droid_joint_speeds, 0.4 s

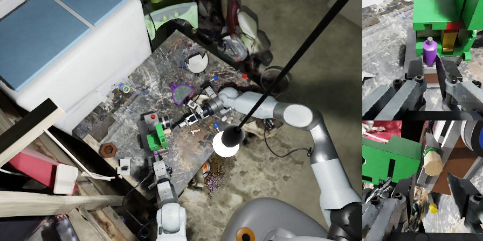R joints -148 -44 74 51 146 -34 -65, 671 -231 91, 46 89 -8, 23 -20 -95, 37. L joints 126 66 -82 -92 -117 2 -14, 672 -80 129, 66 -56 -50, -66 -75 -5, 15. Camera 483 17 1099, 17 -28 -94, -85 -53 0

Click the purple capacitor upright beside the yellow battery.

[0.00, 0.00, 0.00, 0.00, 0.00, 0.00, 0.00, 0.60, 0.02, 0.04, -0.01, 0.06, -0.01, 0.01, 0.02, 1.00]
